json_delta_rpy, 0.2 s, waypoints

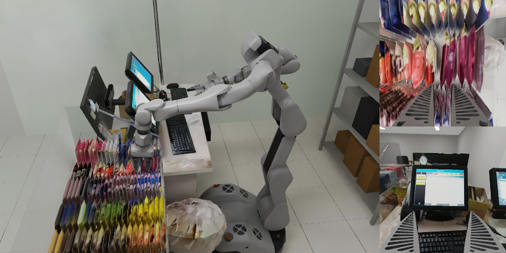R 335 -263 296, 93 0 -37, 1 -100 3, 119. L 634 402 256, 10 0 -99, -99 4 -10, 41. Camera 526 1632 1351, -8 -82 -56, -99 10 0

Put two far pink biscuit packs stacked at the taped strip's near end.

{"left": {"position": {"x": -1.9, "y": -6.5, "z": -0.8}, "rotation": {"roll": -0.1, "pitch": 0.0, "yaw": 0.4}, "grip": 0.31}}
